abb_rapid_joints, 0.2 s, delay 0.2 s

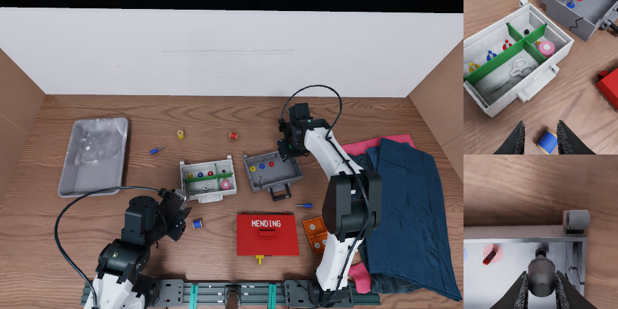R joints 7 122 95 -51 -1 -8, 452 -195 73, 21 5 -98, 26 -97 1, 18. L joints -14 42 26 -29 20 12, 224 144 155, 59 -47 -66, -56 -82 8, 21. Camera 41 18 876, 45 -1 -89, 0 -100 1
T_ROB_R: MoveAbsJ [7.1,121.7,94.8,-50.8,-1.3,-8.2], vmax, fine, tool0;
T_ROB_R: g_MoveTo 17.5;
T_ROB_L: MoveAbsJ [-13.6,41.7,26.3,-28.8,19.8,11.6], vmax, fine, tool0;
T_ROB_L: g_MoveTo 21.4;

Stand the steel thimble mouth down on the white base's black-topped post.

T_ROB_R: MoveAbsJ [14.7,118.5,98.4,-57.5,0.0,0.8], vmax, fine, tool0;
T_ROB_R: g_MoveTo 11.4;
T_ROB_L: g_MoveTo 21.1;
